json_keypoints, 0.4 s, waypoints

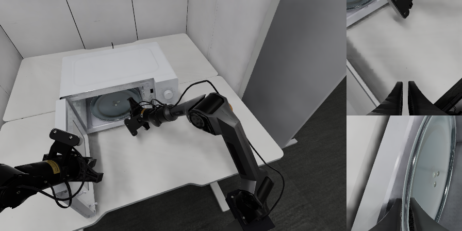R 508 -10 65, 72 42 -54, 47 27 84, 6. L 207 133 232, 48 -39 -78, -62 -78 1, 5. Camera -103 -9 724, 62 -21 -76, -32 -95 0
{"right": {"points": [421.2, -61.0, 130.1, 501.9, -13.7, 53.8, 514.2, -6.5, 75.9]}, "left": {"points": [149.3, 180.2, 326.4, 199.2, 123.5, 232.4, 214.9, 143.1, 232.2]}}

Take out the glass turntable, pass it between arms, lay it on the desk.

{"right": {"points": [422.1, -60.8, 150.7, 508.8, -10.3, 84.1, 517.1, -5.4, 101.6]}, "left": {"points": [149.5, 180.1, 326.6, 199.6, 124.0, 232.4, 214.5, 142.6, 232.2]}}
